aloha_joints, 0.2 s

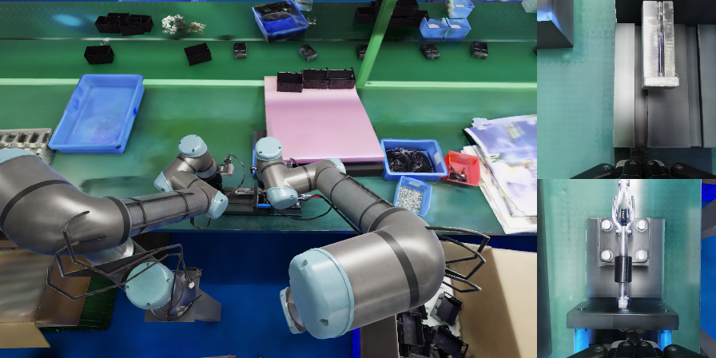R joints 107 -91 131 -130 -89 -73, 335 -34 88, 0 1 -100, -100 0 0, 0. L joints 56 -87 138 -145 -96 -124, 377 151 41, -1 -13 -99, -100 0 1, 0. Camera -122 -46 1039, 49 1 -87, 1 -100 0
[0.978, -1.521, 2.417, -2.537, -1.681, -2.165, 0.00, 1.872, -1.596, 2.287, -2.268, -1.560, -1.271, 0.00]

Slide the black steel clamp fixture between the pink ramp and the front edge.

[0.963, -1.523, 2.405, -2.523, -1.679, -2.180, 0.00, 1.852, -1.613, 2.293, -2.256, -1.561, -1.290, 0.00]
